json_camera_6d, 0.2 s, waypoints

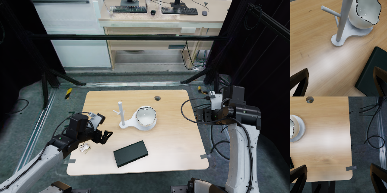R 289 97 662, -2 18 98, 100 -1 2, 98. L -224 177 774, 43 -1 90, 85 33 -40, 98. Camera 885, 3 -62 -78
{"right": {"position": [0.289, 0.097, 0.662], "rotation": [-0.017, -0.984, 0.176, 1.000, -0.013, 0.022], "gripper": 0.098}, "left": {"position": [-0.224, 0.177, 0.774], "rotation": [0.299, -0.943, -0.147, 0.854, 0.333, -0.400], "gripper": 0.098}}

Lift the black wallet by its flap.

{"right": {"position": [0.289, 0.097, 0.662], "rotation": [-0.017, -0.984, 0.176, 1.000, -0.013, 0.022], "gripper": 0.098}, "left": {"position": [-0.188, 0.205, 0.778], "rotation": [0.297, -0.941, -0.162, 0.828, 0.338, -0.446], "gripper": 0.098}}
